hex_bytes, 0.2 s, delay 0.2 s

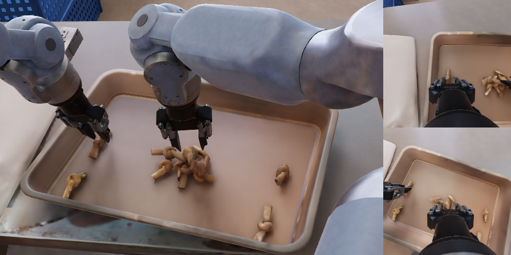R -71 650 636, 1 97 26, 100 0 -2, 39. L -256 677 706, 10 95 29, 94 0 -34, 30. Camera 705, -7 69 72, 99 11 0

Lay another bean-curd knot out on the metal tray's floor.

7F57FF8368008008009DD7F87FF80B806802807B61
